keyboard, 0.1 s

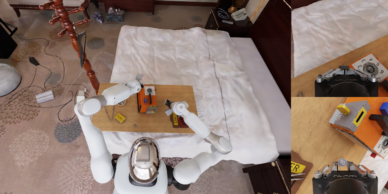R 204 1159 677, -20 77 60, -53 -60 60, 25. L -21 1053 807, 15 75 65, 90 16 -40, 0. Camera 1411, 2 84 54, 100 -2 0

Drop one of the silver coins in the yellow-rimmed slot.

R> a11 r7 s6 i2 q4 l4 x25
